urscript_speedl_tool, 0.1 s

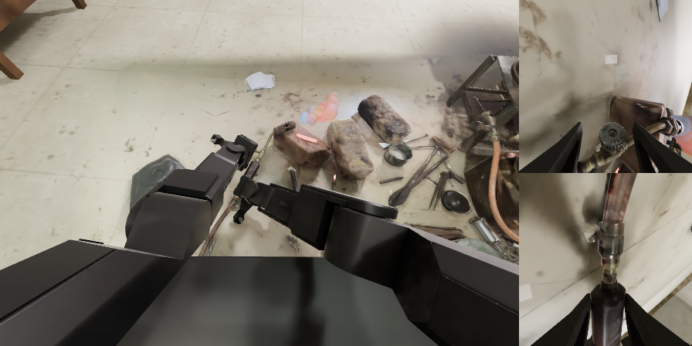R -60 722 344, -38 77 51, -80 -55 23, 33. L -37 669 471, 33 67 67, 43 -74 52, 51. Base. Camera 765, 0 87 49, 100 1 0

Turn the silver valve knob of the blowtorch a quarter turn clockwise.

speedl(in_tool([0.000, 0.000, 0.000, 0.00, 0.00, 0.00]), a=5) # right
rq_move(255) # right
speedl(in_tool([-0.077, -0.030, 0.010, 0.59, 0.00, -0.13]), a=5) # left
rq_move(121) # left
set_base([0.000, 0.000, 0.00])
